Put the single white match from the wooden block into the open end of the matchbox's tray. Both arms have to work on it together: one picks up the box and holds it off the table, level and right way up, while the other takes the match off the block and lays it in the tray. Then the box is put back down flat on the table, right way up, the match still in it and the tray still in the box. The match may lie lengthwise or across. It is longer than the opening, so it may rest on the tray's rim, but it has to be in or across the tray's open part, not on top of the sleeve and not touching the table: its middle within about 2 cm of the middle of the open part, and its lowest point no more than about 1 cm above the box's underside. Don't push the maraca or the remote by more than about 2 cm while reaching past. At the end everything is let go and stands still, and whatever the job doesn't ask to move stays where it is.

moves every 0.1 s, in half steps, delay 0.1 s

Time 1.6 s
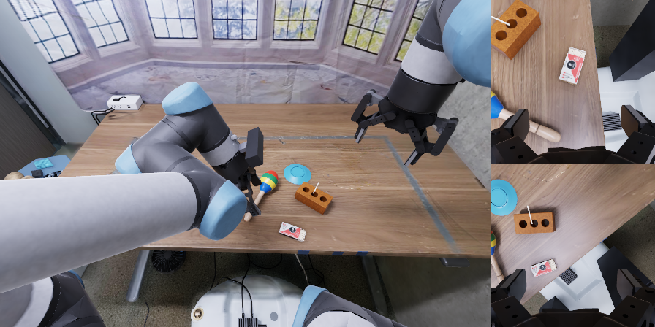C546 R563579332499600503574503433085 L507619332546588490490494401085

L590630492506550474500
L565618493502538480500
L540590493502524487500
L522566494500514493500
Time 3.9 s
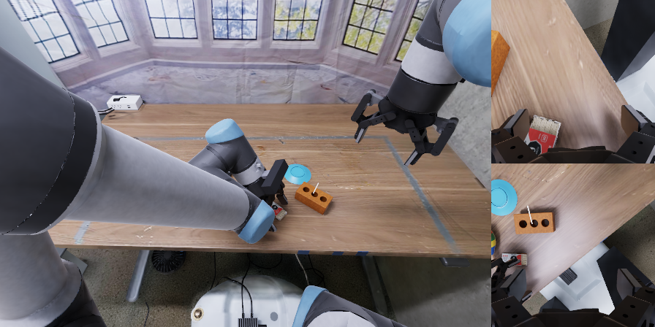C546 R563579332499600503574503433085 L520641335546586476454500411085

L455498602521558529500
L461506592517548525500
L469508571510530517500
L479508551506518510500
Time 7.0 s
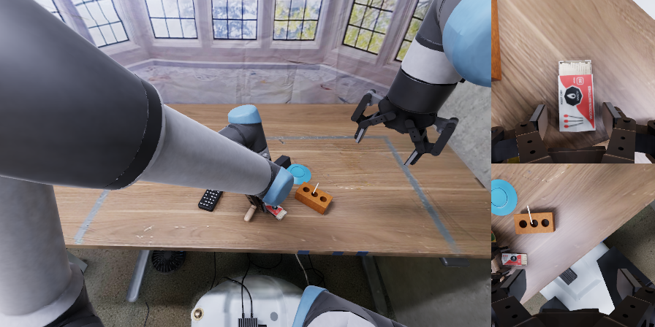C546 R563579332499600503574503433085 L515650351525594477431500428052

L501504495
L501502497
hold
hold
hold
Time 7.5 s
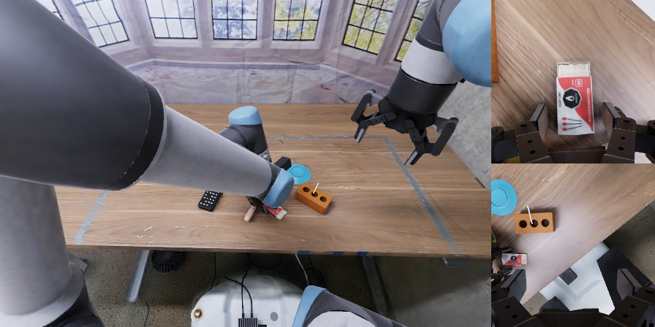C546 R563579332499600503574503433085 L515651350525594476431500428052

hold
L500500500500500500460
L500500500500500500460
R499504505500508500500 L500500500500500500460
R496508509500516500500
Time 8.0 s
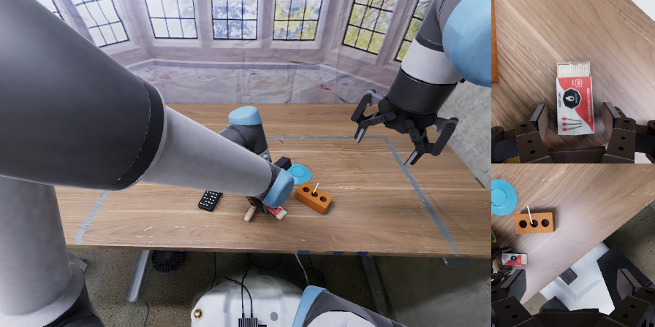C546 R563579332499600503574503433085 L515651350525594476431500428048

R493522527500546500500 L500500500500500500460
R489536541500572500500 L500500500500500500466
R484554560499602503500 L500494500500500500466
R481566571499624503500 L500486500500500500466
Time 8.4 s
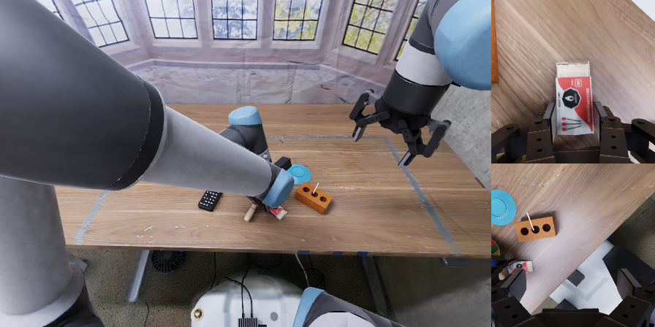C546 R563581335500600503562503422085 L515651350525594476431500428034

R478576577499638503500 L500462500
R477582580499648503500 L500440500
R477588580499652503500 L502414496500494500490
R477592580499654503500 L502396492500488500490
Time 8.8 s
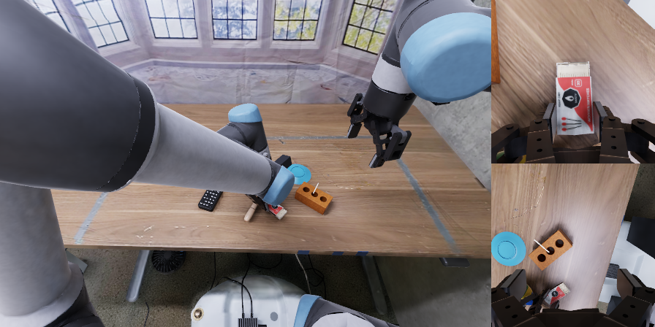C546 R560589343500600503512503401085 L514648350524594476431499428034

R478594577499654503500 L502410476500470500490
R478598575499656503500 L500428461502454499490
R478600570498656501500 L499454459502454499490
R481604567498656501500 L500474463502456499490
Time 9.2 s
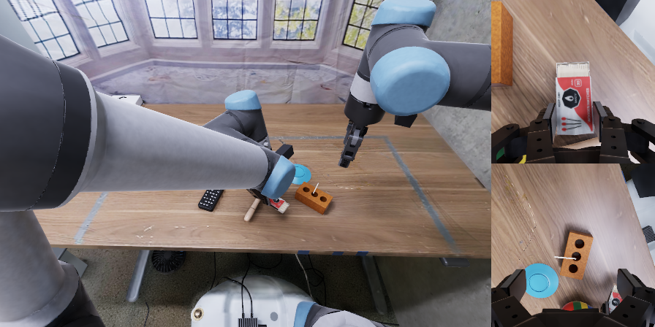C546 R558600353501600502449502414085 L515637347526594479439499421034

R482606561498656501500 L499486475502470499490
R484610556499654503500 L500492484502480499490
R484612548499654503500 L500494493502490499490
R487614542499654503500 L501494497
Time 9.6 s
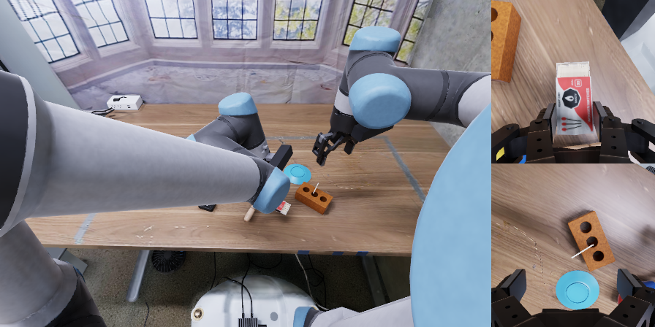C546 R556613360501600501407501463085 L514636344529594483451499413034

R488610532499646503500 L502496499
R490604527499638503500 L500496500
R492590518499610503500 L500496500
R494576510500584500500
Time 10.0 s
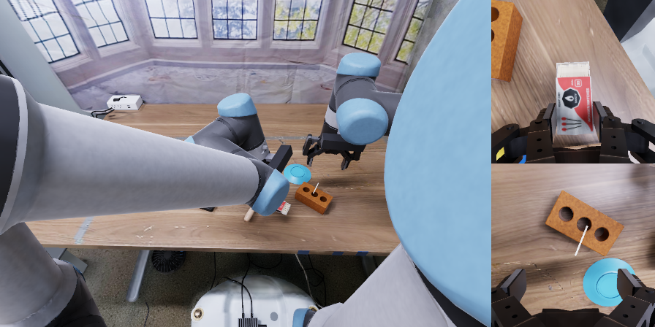C546 R554626365500600500403500524085 L514635344530594484452500412034

R495558507500554500500
R498542504500532500500
R497526502500516500500
R498516501500508500500
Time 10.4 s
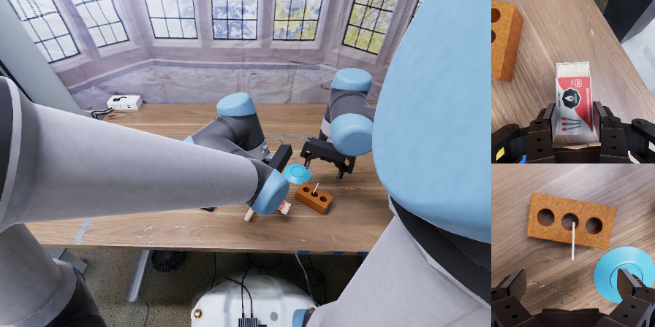C546 R554633366500600500413500550085 L514635344530594484452500412034

R498508501
R498504501
hold
hold
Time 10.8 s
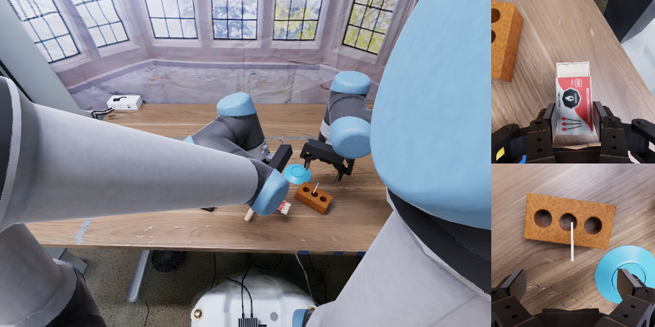C546 R554634366500600500414500552085 L514635344530594484452500412034

hold
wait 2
R500504500500498500477
R499506498500500500477
R499516498500500500460
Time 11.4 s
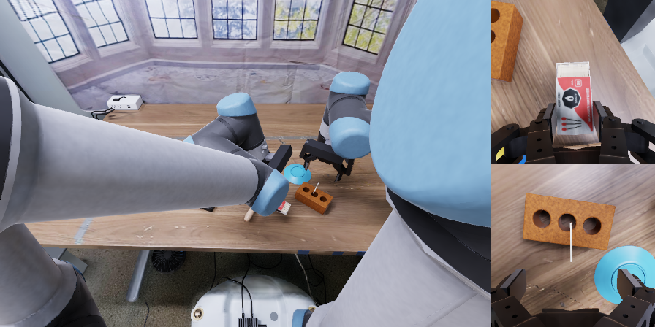C546 R554635366500600500414500552085 L514635344530594484452500412034

R499526498500500500460
R499534498500500500460
R499538498500498500460
R499536498500498500464
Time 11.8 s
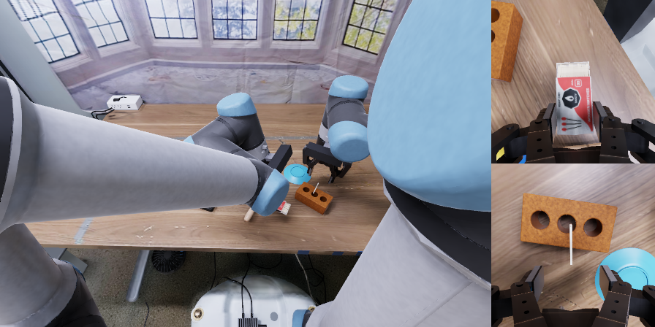C546 R554637366500600500414500552049 L514635343530594484452500412034

R500532500500498500472
R500524500500500500478
R500518500500500500489
R500512500
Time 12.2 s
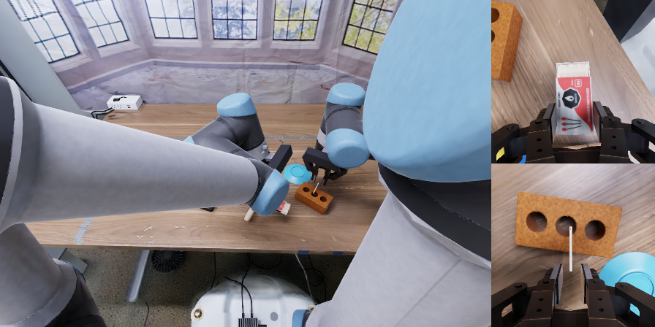C546 R553641366500600500414500551018 L514635343530594484452500412034

R502506499
hold
hold
hold
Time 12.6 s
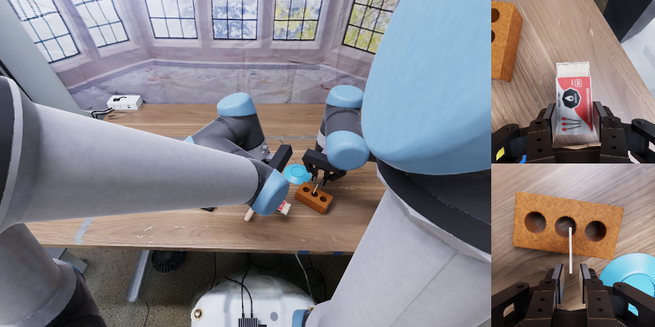C546 R553642366500600500414500551017 L514635344530594484452500412034

hold
R500500500500500500483
R500500500500500500483
R500500500500500500483
hold
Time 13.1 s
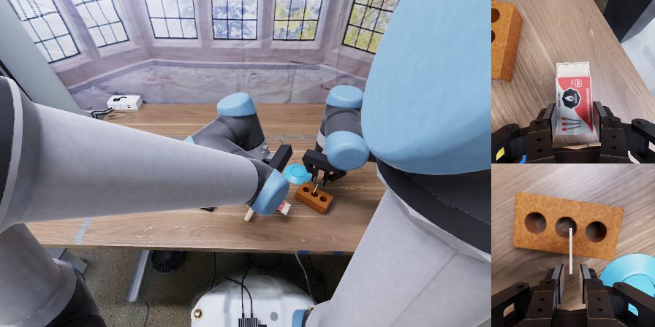C546 R553642366500600500414500551008 L514635344530594484452500412034

R500500500500500500492
hold
R500490500
R500482500
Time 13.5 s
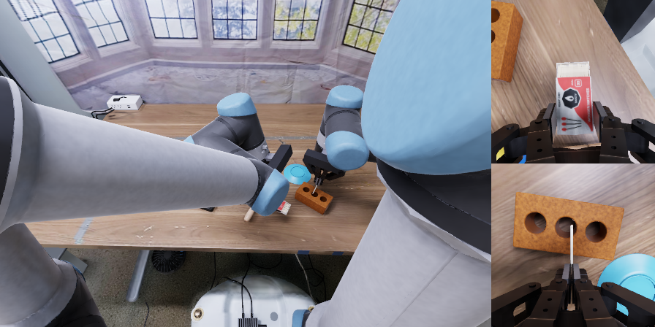C546 R553642366500600500414500551002 L514635344530594484452500412034

R499448498502500503498
R496416498504500507498
R470398480511498519498
R446390462517498529498
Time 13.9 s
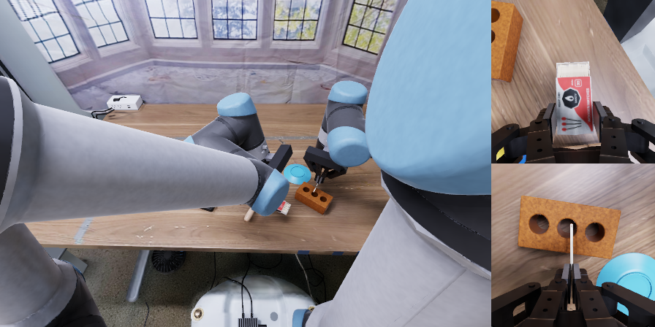C546 R553637365498600500414498551002 L514635344530594484452500412034

R416412438526496541498
R395438418531496549498
R386468411530496552498
R386490411531496554498
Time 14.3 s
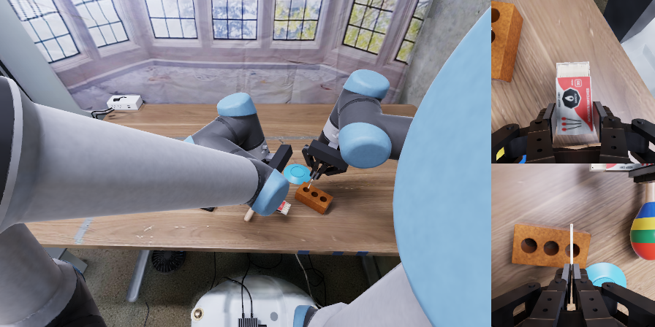C546 R545628359484598509415481549002 L514635344530594484452500412034

R403508424525496543498
R419518436521496532498
R444520456514498520498
R463520473509498511498
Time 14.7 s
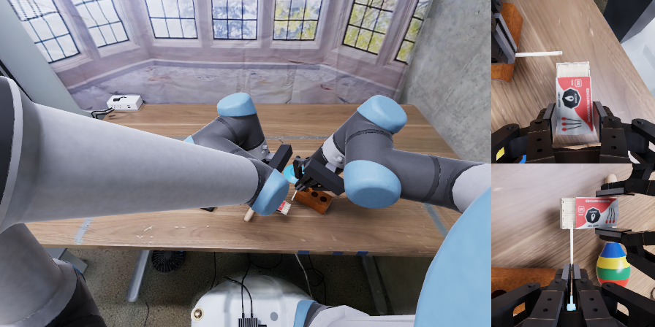C546 R532628349465592519420461545002 L514635344530594484452500412034

R479514484504500507498
R489508493
R494504497
hold
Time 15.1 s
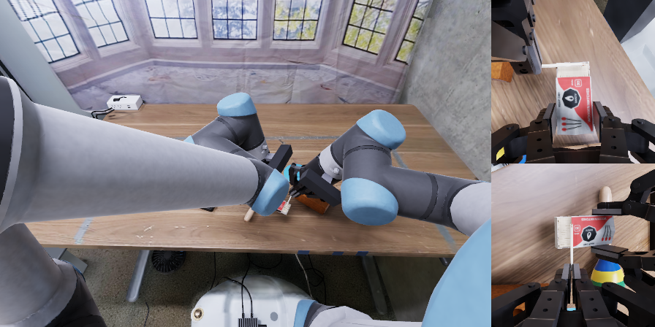C546 R529630346462590521421457543002 L514635344530594484452500412034

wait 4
R500502500
R500504500
R499510498
R499516498
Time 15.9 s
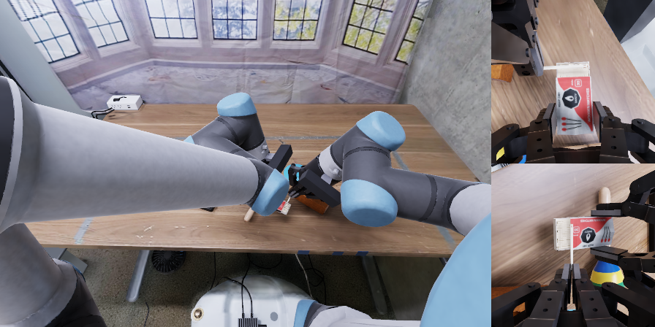C546 R529630346461590521421456544002 L514635344530594484452500412034

R499520498
R499522498
R499518498
R500514500
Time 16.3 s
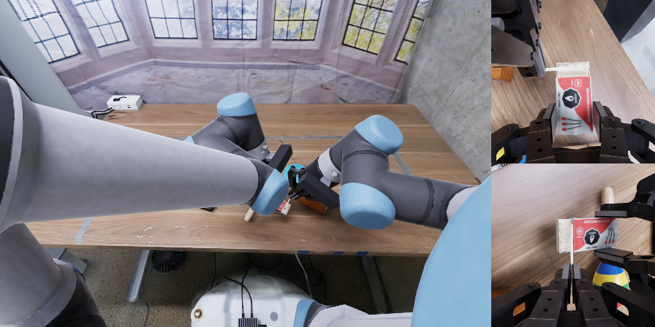C546 R529632346461590521422456544002 L514635344530594484452500412034

R500508500
R500504500
hold
hold
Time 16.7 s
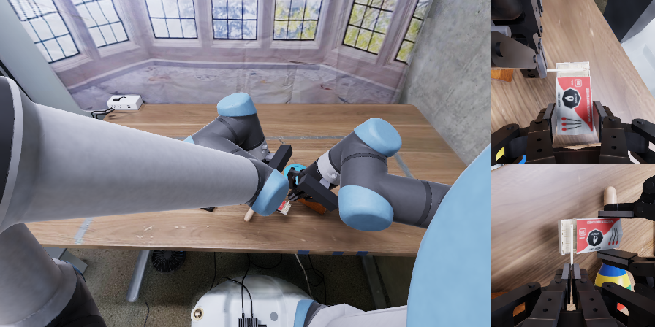C546 R529634346461590521422456544002 L514635344530594484452500412034

hold
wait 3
R500500500502500499514
R500500500500500500510
R500500500500500500510
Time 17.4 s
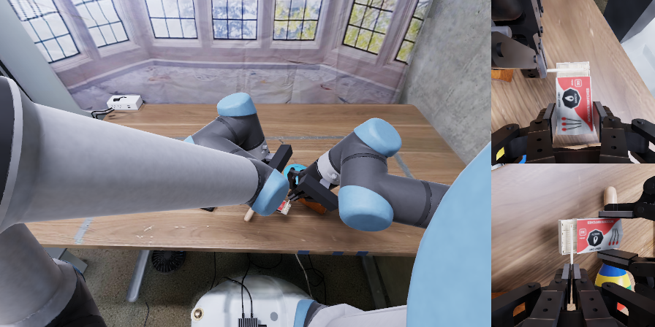C546 R529634346461590521421456544002 L514635344530594484452500412034

R500500500500500500510
R500488500
R500478500
R514446492
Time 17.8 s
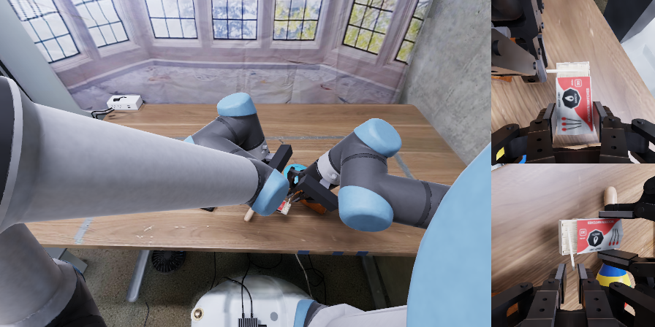C546 R529634346461590521421456544012 L514635344530594484452500412034

R529418486
R558410469502500499520 L500506500
R583414456502500499520 L500514500
R590430452502500499540 L500534500
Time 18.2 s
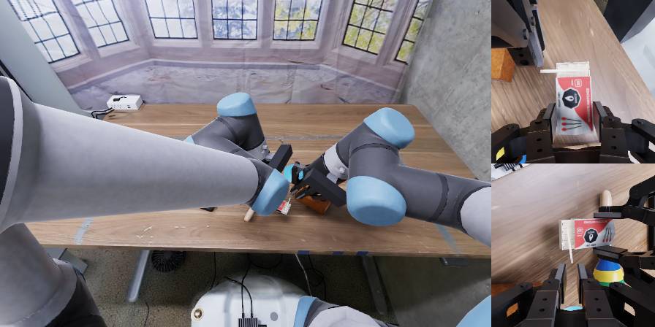C546 R532626344461590521421456544012 L515635344530594484452500412034

R589444453502500499540 L499556498
R569460463500500500540 L499570498
R551472473501500502540 L498578497
R533480485501502502540 L498574497
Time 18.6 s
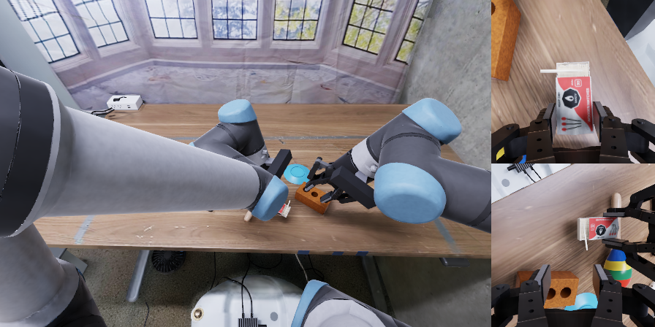C546 R543619338462590520421457543052 L515641344530594484452501412034

R519486493501502502533 L498566497
R511490498502502499528 L498552497
R505492501502500499518 L498538497
R504494502502500499508 L498524497
